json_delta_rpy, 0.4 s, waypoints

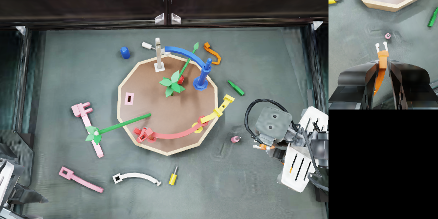R 38 -220 161, 11 24 -96, 89 -46 -2, 10. L -76 248 212, -20 -46 -87, 93 -37 -1, 24. Camera 2 5 718, 22 1 -98, -1 -100 -1

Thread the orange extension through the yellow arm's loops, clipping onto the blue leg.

{"right": {"position": {"x": 59.9, "y": -4.2, "z": 81.2}, "rotation": {"roll": 0.5, "pitch": 0.0, "yaw": -14.4}, "grip": 0.00}, "left": {"position": {"x": 0.1, "y": -0.8, "z": 0.0}, "rotation": {"roll": 0.1, "pitch": -0.3, "yaw": -0.2}}}
